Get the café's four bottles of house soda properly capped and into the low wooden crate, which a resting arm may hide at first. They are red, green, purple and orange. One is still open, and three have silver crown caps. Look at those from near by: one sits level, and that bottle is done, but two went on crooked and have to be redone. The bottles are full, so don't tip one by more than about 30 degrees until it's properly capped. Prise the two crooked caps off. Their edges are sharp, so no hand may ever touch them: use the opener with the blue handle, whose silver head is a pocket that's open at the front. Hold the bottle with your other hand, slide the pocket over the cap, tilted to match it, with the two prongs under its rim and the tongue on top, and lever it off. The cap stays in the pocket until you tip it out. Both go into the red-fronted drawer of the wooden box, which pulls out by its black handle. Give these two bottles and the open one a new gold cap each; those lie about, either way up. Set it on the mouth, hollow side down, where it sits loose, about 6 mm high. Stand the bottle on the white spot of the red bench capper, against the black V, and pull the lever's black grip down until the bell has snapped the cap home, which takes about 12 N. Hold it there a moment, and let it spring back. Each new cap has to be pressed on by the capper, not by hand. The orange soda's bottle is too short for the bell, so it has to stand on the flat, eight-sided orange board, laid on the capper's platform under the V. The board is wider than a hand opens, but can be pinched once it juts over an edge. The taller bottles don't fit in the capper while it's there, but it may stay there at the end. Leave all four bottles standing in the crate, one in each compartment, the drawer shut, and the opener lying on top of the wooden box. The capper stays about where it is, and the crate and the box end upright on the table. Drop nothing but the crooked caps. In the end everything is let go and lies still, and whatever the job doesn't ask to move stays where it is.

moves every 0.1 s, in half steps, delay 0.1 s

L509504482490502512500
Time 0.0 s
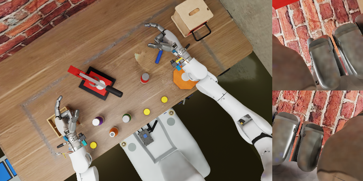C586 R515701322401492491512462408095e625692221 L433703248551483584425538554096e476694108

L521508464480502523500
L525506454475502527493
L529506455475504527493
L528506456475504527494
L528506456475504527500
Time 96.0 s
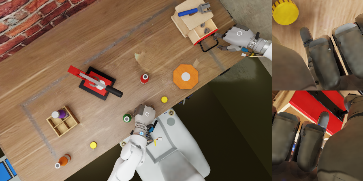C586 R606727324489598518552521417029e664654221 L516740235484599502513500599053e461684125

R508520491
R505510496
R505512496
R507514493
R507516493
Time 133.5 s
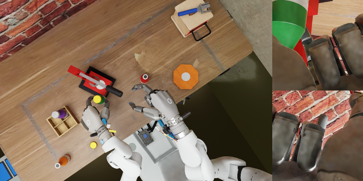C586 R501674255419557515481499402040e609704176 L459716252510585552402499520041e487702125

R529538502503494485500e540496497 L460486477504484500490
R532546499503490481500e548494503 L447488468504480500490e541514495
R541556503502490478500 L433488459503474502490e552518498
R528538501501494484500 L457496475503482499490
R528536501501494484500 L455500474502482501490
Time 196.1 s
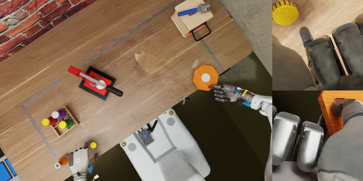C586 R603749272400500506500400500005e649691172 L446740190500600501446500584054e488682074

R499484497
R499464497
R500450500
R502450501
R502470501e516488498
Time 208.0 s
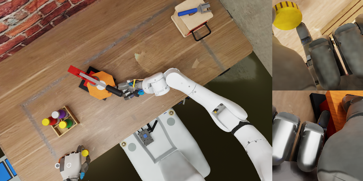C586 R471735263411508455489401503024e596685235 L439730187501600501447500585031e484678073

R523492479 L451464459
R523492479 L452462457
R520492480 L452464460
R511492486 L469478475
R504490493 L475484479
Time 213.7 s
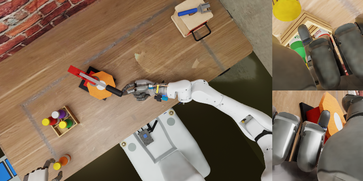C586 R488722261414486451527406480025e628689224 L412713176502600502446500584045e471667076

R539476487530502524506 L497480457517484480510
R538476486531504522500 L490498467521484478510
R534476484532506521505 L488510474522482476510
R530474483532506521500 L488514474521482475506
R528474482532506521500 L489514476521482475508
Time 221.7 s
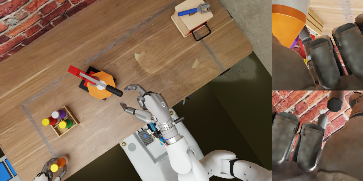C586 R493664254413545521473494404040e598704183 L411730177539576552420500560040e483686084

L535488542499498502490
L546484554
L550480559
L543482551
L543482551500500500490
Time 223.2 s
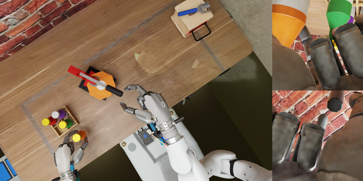C586 R493664254413545521473494404040e598704183 L439719212536577553417501556040e498696087

L548480559
L550480559503500499490
L550480563
L549482560
L549482560503500499490
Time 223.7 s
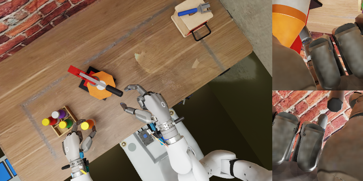C586 R493664254413545521473494404040e598704183 L449716225535577554416500554040e500699094

L548486562
L553484562e494510534
L550486563e491510537
L549490565501500503490
L548492562
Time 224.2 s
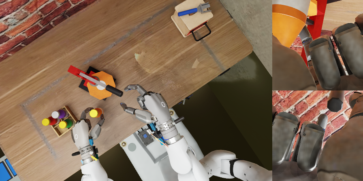C586 R493664254413545521473494404040e598704183 L459714239534577554415500553040e500703103

L550496563
L546504565
L544510561
L539512561
L531512558
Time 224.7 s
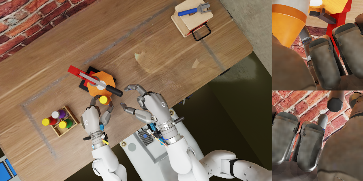C586 R493664254413545521473494404040e598704183 L468714253533577555415499553040e502705114

L526512552
L522510543
L504508531
L492506523
L484504518
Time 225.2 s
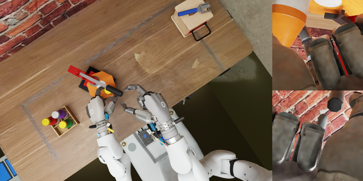C586 R493664254413545521473494404040e598704183 L472717263534576555415500553040e502706122

L483504515
L484502514
L487502513
L487500513
L488502511
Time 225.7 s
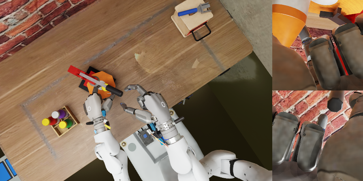C586 R493664254413545521473494404040e598704183 L469718266534577555415500553040e500705125

L493500507
L497498505
L498498503
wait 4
R489502510 L488494507
R480504520 L477492514
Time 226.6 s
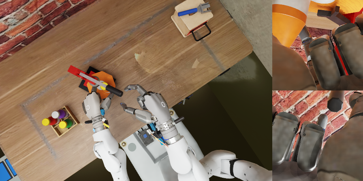C586 R493665254413545521473494404040e598704183 L468718267534577555415500553040e499705127

R474504521e473494475 L469494515
R474504519e472494465 L469498515
R484510511 L480500509
R487512506 L483500508
R485508505 L483502508
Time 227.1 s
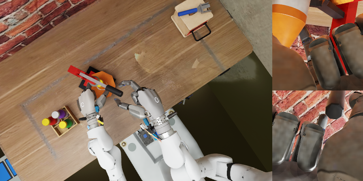C586 R487666258413545521473494404040e593703179 L462717270534576555415499553040e496704130

R483510504e486494477 L481502507
R488508504e487494475 L484500506
R494508501 L485500505
R499504502 L484500506
L485502505
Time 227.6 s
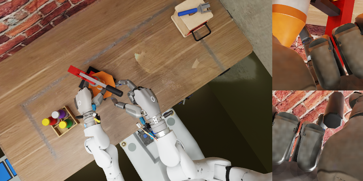C586 R484668259413545521473494404040e591702176 L459717272534576555415500553040e494704132

L491504503
L496506502
L497504501
hold
hold
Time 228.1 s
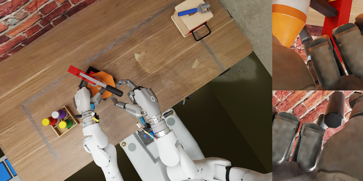C586 R485668259413545521473494404040e591702176 L458718273534576555415500553040e493703133

hold
R500500500500500500491
R500500500500500500491
R500500500500500500482
R500500500500500500482
R500500500500500500484
R499500497500500500487
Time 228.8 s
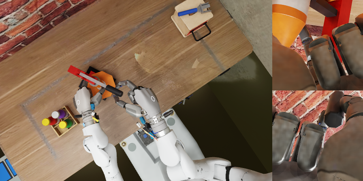C586 R485668259413545521473494404021e591702176 L458718273534576555415500553040e493703133

R499500497500500500492
R498500499500500500492
R502518497505500510492
R506536494511500524490
R510556492512498526490
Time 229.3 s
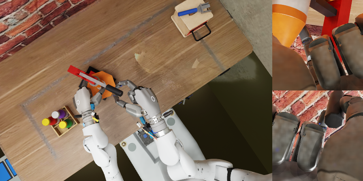C586 R485668259411539523473496404021e594702173 L458718273534576555415499553040e493703133

R511568490510498525490
R507568493509498523490
R504564493509498520490
R500558496508500517490
R498556496507500514490
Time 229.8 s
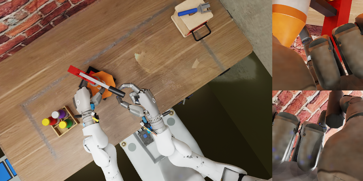C586 R486678258404514526474501404021e607703168 L458718273534577555415499553039e493703133

R498550496505498510490
R497546498503498507490
R497540498
R497540498498500499490
R497544498499500497490
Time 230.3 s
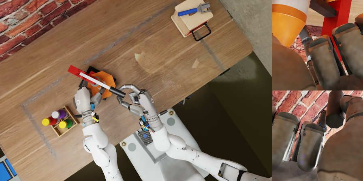C586 R486682258404502527474503404021e607703171 L458718273534577554415500553039e493703133

R497546498499498497490
R497546498
R498542496497498498490
R498542496498500499490
R499540497
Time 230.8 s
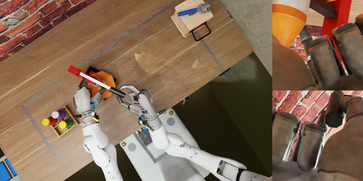C586 R486687259404499526474504404021e606704173 L458718273534577555415500553039e493703133

R500532496
R500528496
R500528496496500495490
R500528496496500495490
R500528496496500495490
R500528496496500495490
R500528496496500495490
R500528496496500495490
R500528496496500495490
R500528496496500495490
R500528496496500495490
R500528496496500495490
R500504496494500491490
R503478495491500487490
R503460495489500481490
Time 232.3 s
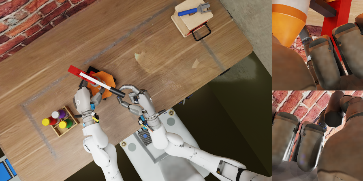C586 R486687259404502527474504404021e606704173 L458718273534577555415500553039e493703133

R503450495486500477490
R500444496486500474490
R500442496484498473490
R497444498483498475490
R494446498485500476490
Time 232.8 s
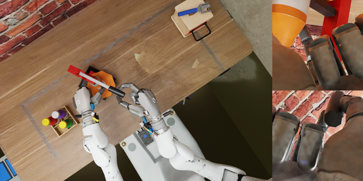C586 R486676259407528525474498403020e604702167 L457718273534577555415499553039e493703133

R491450499487500480490 L514494493
R491452499490500482490 L528490487
R492466497495500492525 L547492478
R494478498500500500525 L562500473
R514482493502498501516 L571498467
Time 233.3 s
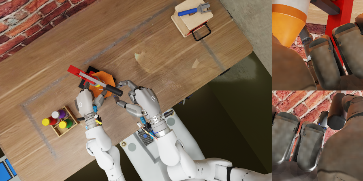C586 R485668259413544522473494404032e593702175 L462716270533577555415499552039e496704130

R534478491 L576494463
R530482493 L554496475
R519490493 L514496466501500498490
R517494492e505498482 L479494448500496500490
R519490493e504498476 L465492437500492500490
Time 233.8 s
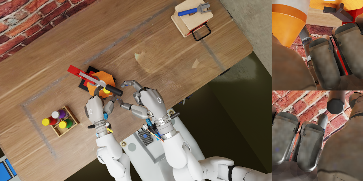C586 R490665258413544521474495404040e595703176 L471714262533576556415499552039e501706122

R518494495 L462490437500492500490
R514496497 L459492438498494499490e490492449
R511496498 L455492437497494501490e488490449
R507498497 L470496462
R505498496e497496482 L473496461500496500490
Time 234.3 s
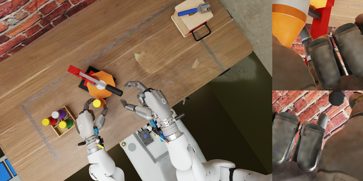C586 R493663257413544522474495404040e596703173 L460711247529577557412499547039e500704110

R504500498e497496479 L468496451501496498490
R506502499 L452494438500494500490
R504502500 L468496461
L468496461499494502490
L467496452498494499490
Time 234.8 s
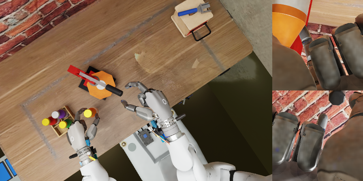C586 R494663256413544521474495404040e596702171 L452709237527576559410499543039e500703103

L452496441497494501490
L469498463
L467498462499494502490
L463498455500494500490
L449498443500492500490
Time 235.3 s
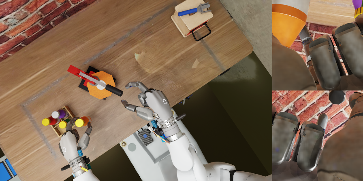C586 R494663256413544521474494404040e596702171 L443708227524576560408499539039e501701097

L464500463
L463502465498494499490
L457504460498494499490
L441506448497490501490e491486473
L461506465497494501490e492488478
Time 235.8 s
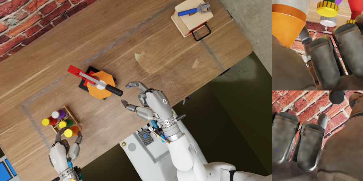C586 R494663256413544521474494404040e596702171 L432707217521576561406499534039e501699092

L460510470498494499490
L451512469500492500490
L434514458500488500490
L461512472498492499490
L458524487498494499490
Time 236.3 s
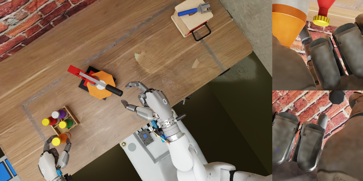C586 R494663256413544521474494404040e596702171 L420708209516576563404498527039e499698090

L450534501498494499490
L441538500498492499490
L466524502
L486526515
L493528526
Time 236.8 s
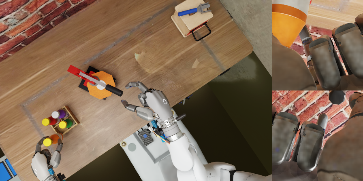C586 R494663256413544521474494404040e596702171 L409714208513577563402499521039e496698093

L494530527500500500490
L496524521
L498522518
L499518516
L500516514
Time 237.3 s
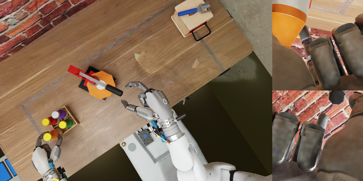C586 R494663256413544521474494404040e596702171 L407718213512576563402498521039e494699097

L500514514
L499516513
L500514512
L502510508
L504506505
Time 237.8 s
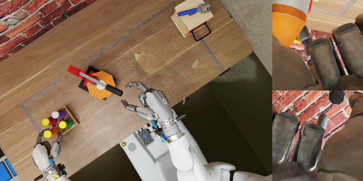C586 R494663256413544521474494404040e596702171 L406721215512576563402498521039e493699099

L503504502
L503504502
L503504502
L503504502
L503504502
L503504502
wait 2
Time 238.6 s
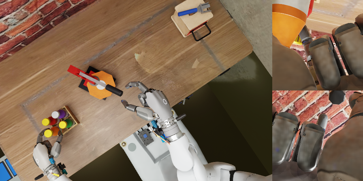C586 R494663256413544521474494404040e596702171 L406721215513577563402499521039e493699100

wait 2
L501506503498498499490
L501510506
L503510507498500499490
L502514504
L502516501
L503514499
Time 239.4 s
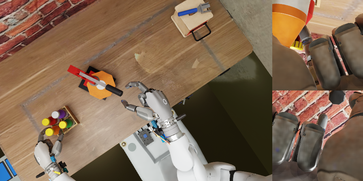C586 R494663256413544521474494404040e596702171 L406724216512577562402499521039e493700100

L502512497
L502512494
L501514491
L499514490
L498514492
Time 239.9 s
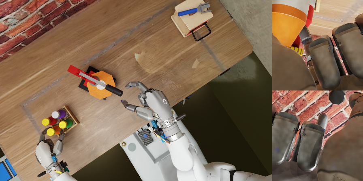C586 R494663256413544521474494404040e596702171 L407726216512577562402499521039e493700100

L499516494
L499512497
L501514498
L503516499
L503514499
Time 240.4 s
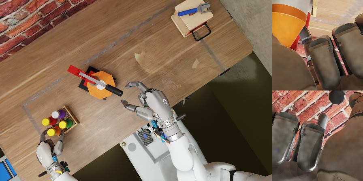C586 R494663256413544521474494404040e596702171 L406729215512577562402499521039e493700100

L503514499
L502514501
L502512501
L502512501
L500512500
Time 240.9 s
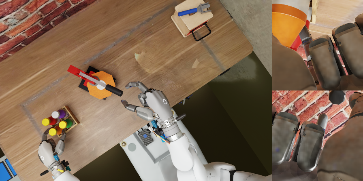C586 R494663256413544521474494404040e596702171 L406732215512577562402499521039e494700100

L500510500
L502508501
L502506501
L502508501
L500508500
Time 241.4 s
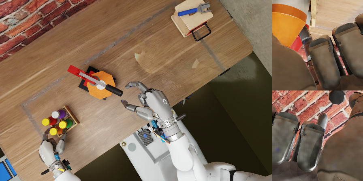C586 R494663256413544521474494404040e596702171 L406734215512577562402499521039e494700100

L502506501
L502506501
L503506499
L501506498
L501506498
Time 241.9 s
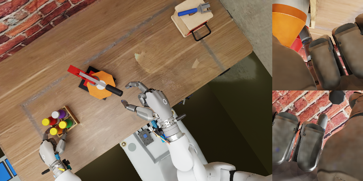C586 R494663256413544521474494404040e596702171 L406734216512577562402499521039e494700101

L501506498
L501506498
L501506498
L500500500
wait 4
L500500500500500500522
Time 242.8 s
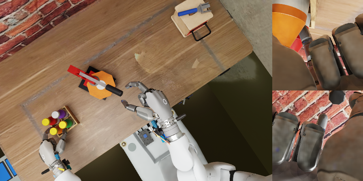C586 R494663256413544521474494404040e596702171 L406734216512577562402499521039e493700101

L500498500502500501522
L500498500502500501514
hold
L496492481
L493484462
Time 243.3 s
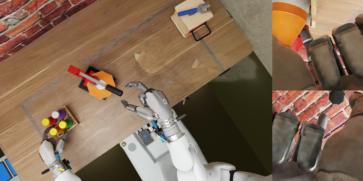C586 R494663256413544521474494404040e596702171 L406734215513577563402499521055e494700100

L486472451
L486464451
L485452453
L487442454
L490458472
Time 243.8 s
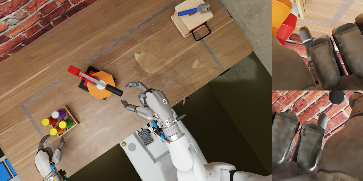C586 R494663256413544521474494404040e596702171 L404727205513577563402500521055e495698094

L493480488
L499496497
L499496497
L498496499
L500496500
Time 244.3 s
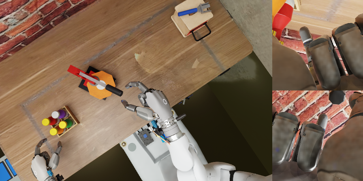C586 R494663256413544521474494404040e596702171 L403724202512577563402499521055e495697091

L500496500
L500496500
L500496500
L500496500
hold
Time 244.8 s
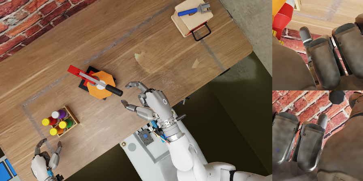C586 R494663256413544521474494404040e596702171 L404723202512577563402499521055e495697091

hold
hold
hold
hold
hold
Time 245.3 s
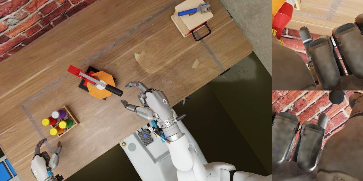C586 R494663256413544521474494404040e596702171 L403723202512577563402499521055e495697091

done
